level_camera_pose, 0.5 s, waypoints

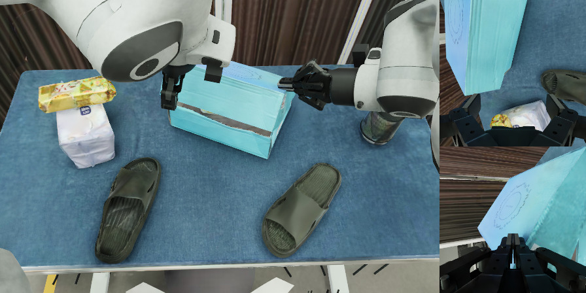R 148 604 538, -81 41 41, 36 91 -20, 2. L -85 530 476, -12 95 30, -16 28 -95, 81. Camera 821, 0 85 53, 100 0 0
R537651384419541541536591480002 L479632369488595530484528405081

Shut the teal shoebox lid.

R533667377419541542536591481001
